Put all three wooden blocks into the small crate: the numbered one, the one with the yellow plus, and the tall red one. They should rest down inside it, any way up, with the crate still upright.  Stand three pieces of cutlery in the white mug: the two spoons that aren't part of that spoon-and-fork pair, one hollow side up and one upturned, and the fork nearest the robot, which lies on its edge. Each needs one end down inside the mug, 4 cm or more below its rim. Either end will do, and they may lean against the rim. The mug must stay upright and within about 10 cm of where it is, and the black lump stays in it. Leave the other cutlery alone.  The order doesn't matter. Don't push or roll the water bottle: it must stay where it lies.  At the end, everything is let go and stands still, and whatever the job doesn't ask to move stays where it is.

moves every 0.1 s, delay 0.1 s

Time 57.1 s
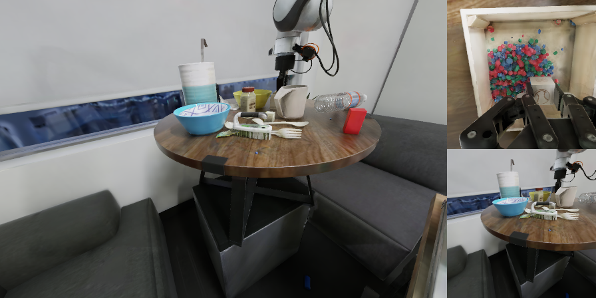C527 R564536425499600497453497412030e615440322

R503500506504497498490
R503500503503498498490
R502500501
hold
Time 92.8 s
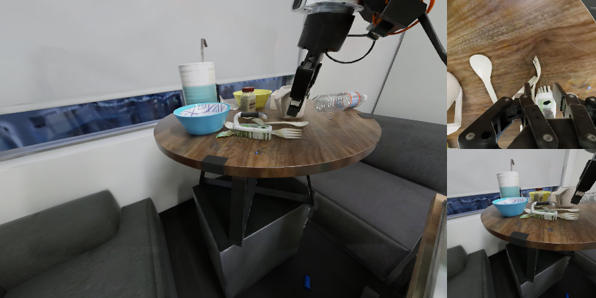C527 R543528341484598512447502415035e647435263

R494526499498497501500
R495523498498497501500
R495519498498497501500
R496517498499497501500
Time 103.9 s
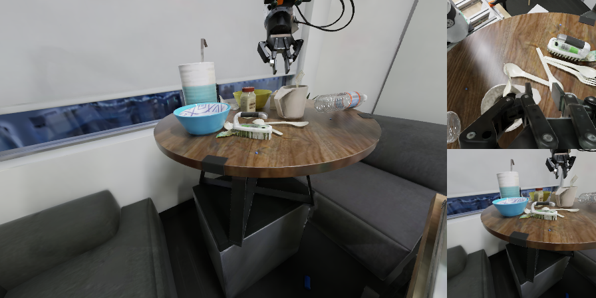C527 R543507380497584445400498501041e611440320

R480523489522487500511
R483524488522486500500
R484525488522485500500
R485527488523485499500
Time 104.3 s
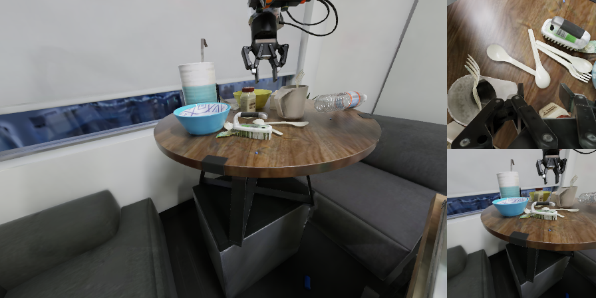C527 R533513378503594466401499489052e611437312

R487530488523485499500
R490532489522485499500
R498540491520487499500
R506544493517490499500
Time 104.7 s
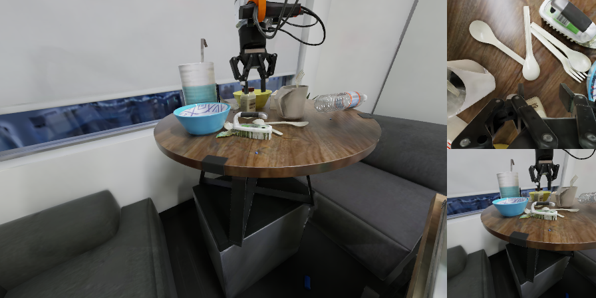C527 R525522376505599491403503475052e612435306

R512539494512493498500
R515536495507495498500
R514531496504497499500
R513527497
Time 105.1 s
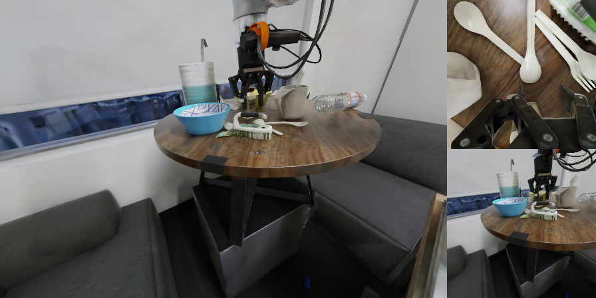C527 R526533375506600501405506470052e613434303

R512524497
R511520498
R510518499
R510516499
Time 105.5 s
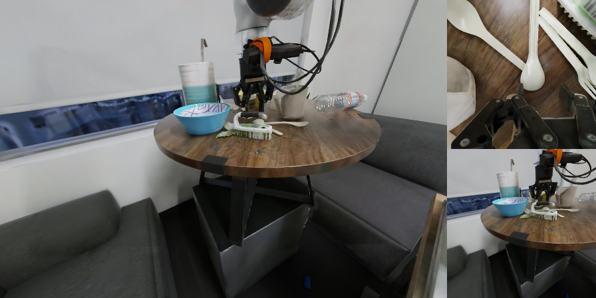C527 R526538375505600502405506469052e613434303

R509516500
R509516500
R509517501
R508516501
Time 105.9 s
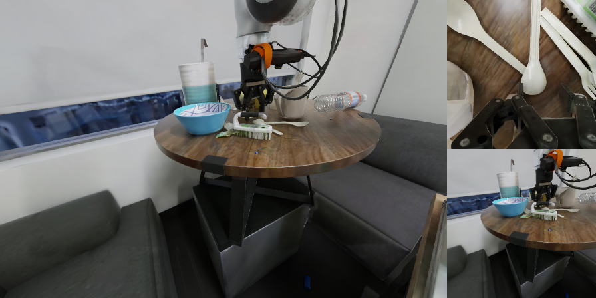C527 R527540374505600502405506469052e613434303

R508513502
R508511502
R508509502
R508508502
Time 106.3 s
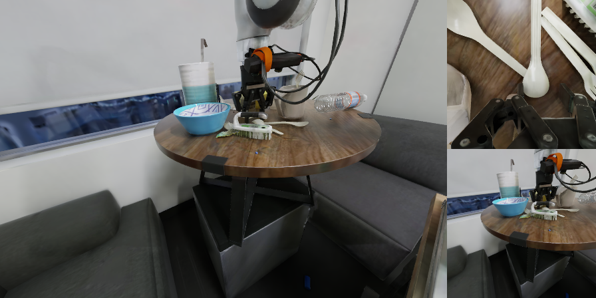C527 R527541374505600502405506469052e613434303

R508508502
R507507501
R504505501
R504505501
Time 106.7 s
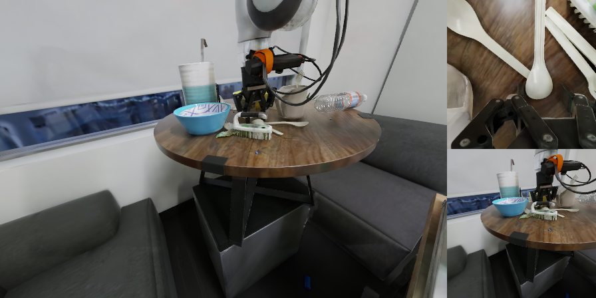C527 R528542375506600502405506469052e613434303

R504505501
R504505501499500501494
R504505501498500504494
R504505500498500504460
R505505498497500503460
R504505496497499502460
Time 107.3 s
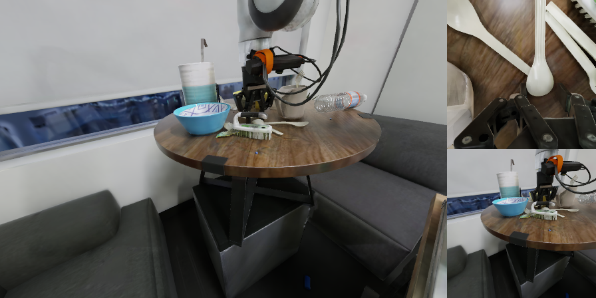C527 R528542376504600503405504470040e613434303

R504506495497498501460
R505506495497498501464
R505506495497498501464
R505506495497498501464
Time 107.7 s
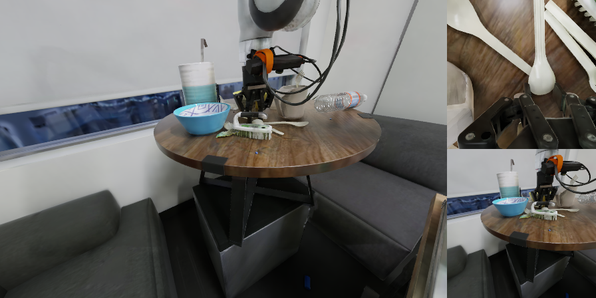C527 R527542376503600503404504471035e613434303

R505506495497498501490
R505506495497498501490
R505506495497498501490
R505506495497498501490
R506496495497498501490
R508487496497498501490
R508473496497497501490
R507459494497496502490
R504448493500491506490
R501441492503485511490
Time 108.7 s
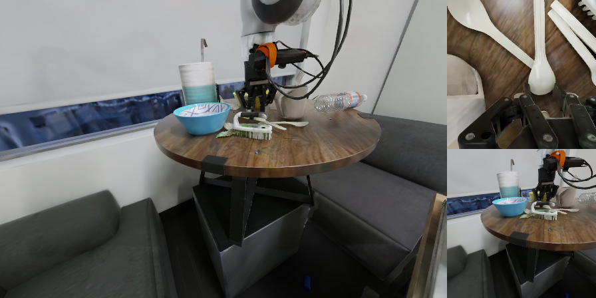C527 R529536378502600504405503469035e616433300

R502442491505481514490
R503445490506478515490
R505450490507477516490
R505453490508477517490
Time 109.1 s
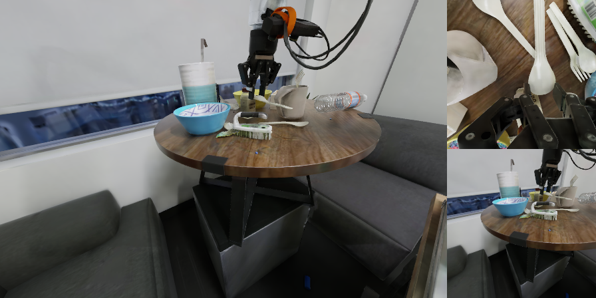C527 R528519378488599511413494452035e624431292

R505454491508477517490
R505454491509477517490
R506454491509476517490
R506454491509476517490
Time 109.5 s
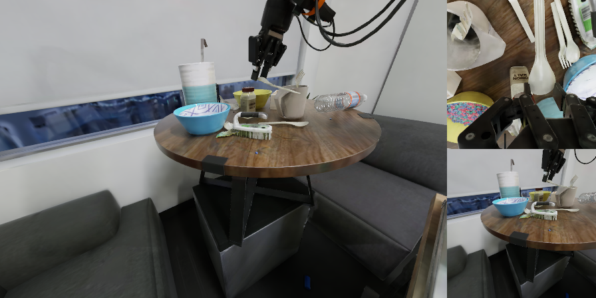C527 R530506379470594516426487434035e633430284

R508454492509476517490
R508454494510476518490
R509455495510476518490
R510455495510476518490
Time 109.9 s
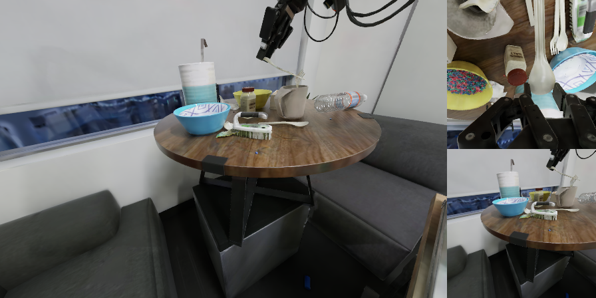C527 R533493380453587516444484419035e642431280

R511456496510476518490
R512456497510475518490
R513456498510475518490
R514457497510475518490
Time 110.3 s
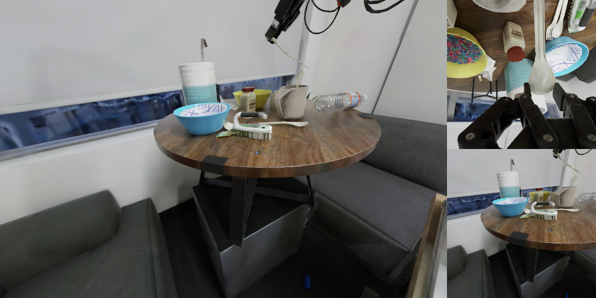C527 R538482383437576513465486407035e651433279

R516457498510474518490
R517457500510474518490
R514474500510475518490
R509490499509477517490
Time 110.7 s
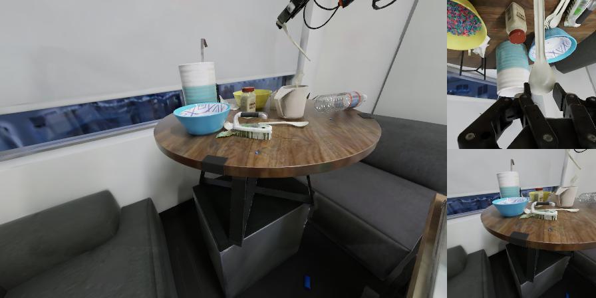C527 R545474386424565505487492401035e658435281

R504501497508480515490
R498506494506484512490
R495505492505488509490
R493502491504490508490
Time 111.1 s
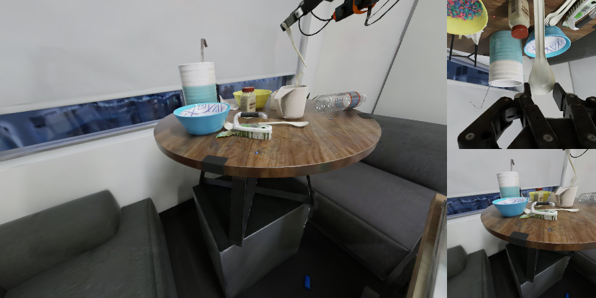C527 R548478387418557498501497400035e662436285

R493500491503492507490
R494499492503493507490
R494499493503493507490
R494499494503493507490
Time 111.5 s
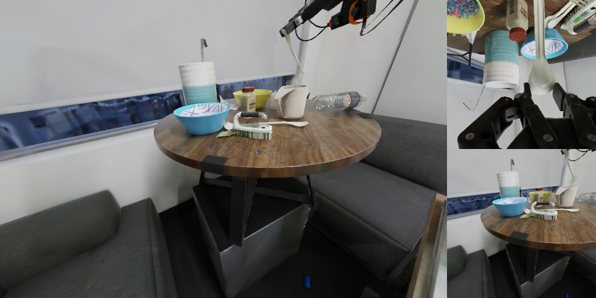C527 R548481386417556495505499400035e663437286

R494497495502494507490
R494494495502495506490
R494492496501496506490
R494490496501496505490
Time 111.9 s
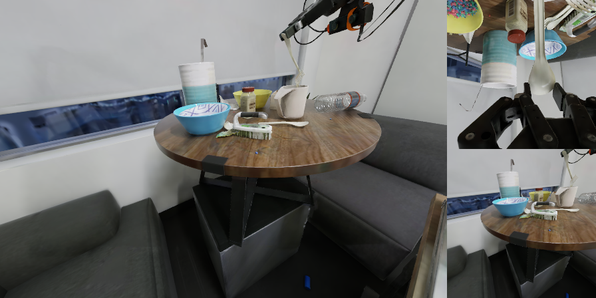C527 R548483386416555494507500400035e663437287

R494490496501496505490
R494490496501496505490
R496491496501497504490
R498492498501498503490
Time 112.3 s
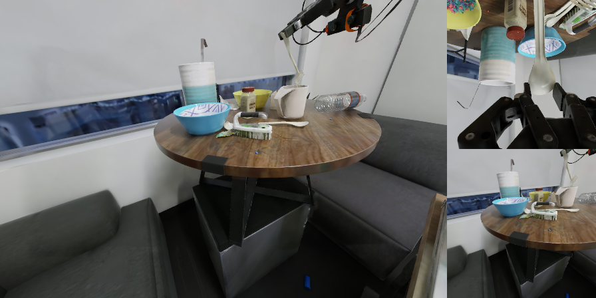C527 R546482385415552492509501400035e663437288

R499493499
R500495499
R500497500
hold
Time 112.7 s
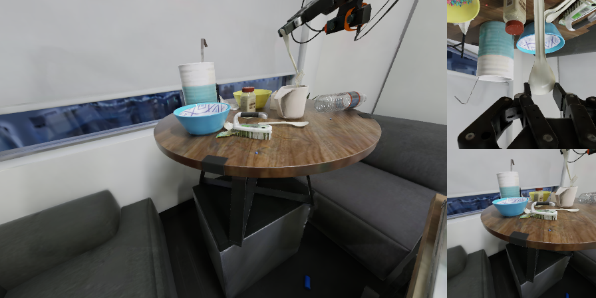C527 R546480385414551492511502401035e664437288

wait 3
R501514499
R502526497
R504538497
R505545498
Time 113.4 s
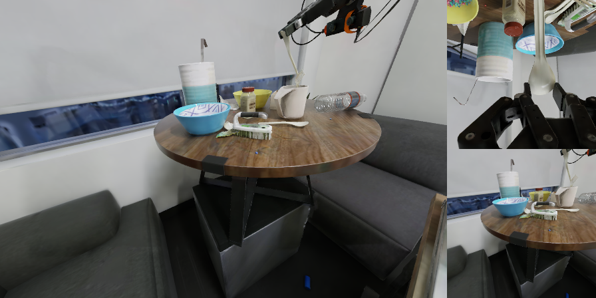C527 R547484384414550490512501401035e664437288

R503535500
R503532502
R502529503
R502525503
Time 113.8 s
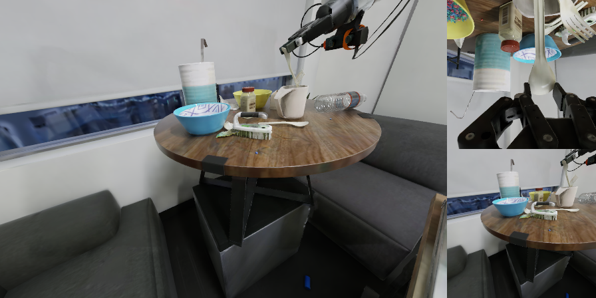C527 R548493384414550490512500401035e664437289

R502525503
R502523504
R502522504
R502519504
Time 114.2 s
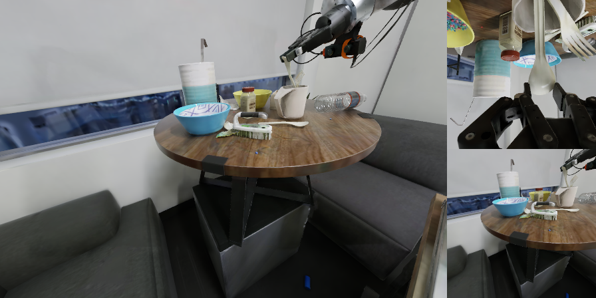C527 R549498384414550490512500401035e664437290

R501518504
R501517504
R501517503
R501518503
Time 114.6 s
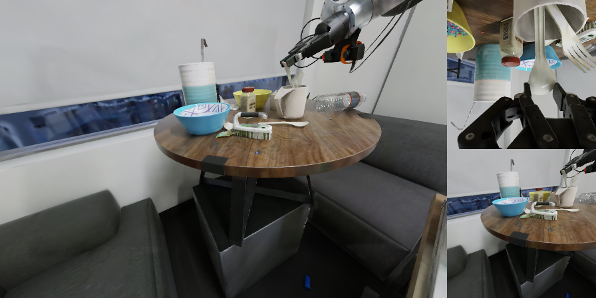C527 R550501384414550490512501401035e664437291

R501515503
R501512503
R500509503
R500508503
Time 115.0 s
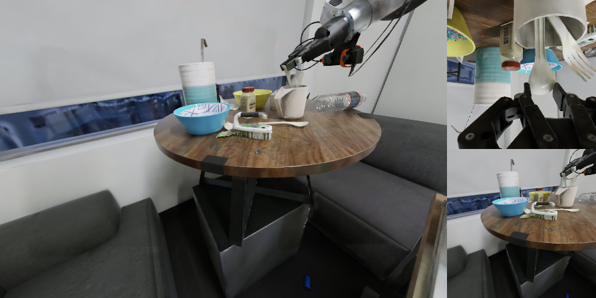C527 R550503384414550490512500401035e663437291

R500508503
R500507502
R501505501
R501503501
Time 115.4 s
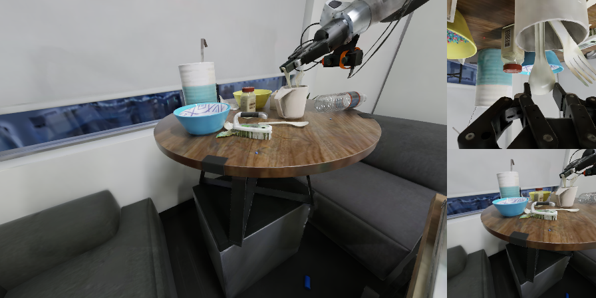C527 R550504385414550491511501401035e663437292

hold
hold
hold
R500500500500500499515
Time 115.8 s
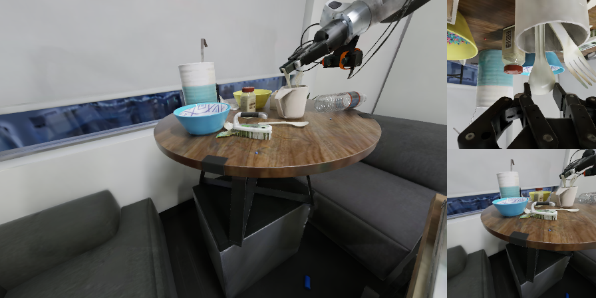C527 R550505385414551492510501401035e663437292

R500500500500500500515
R500500500500500500515
R500500499500500500510
hold
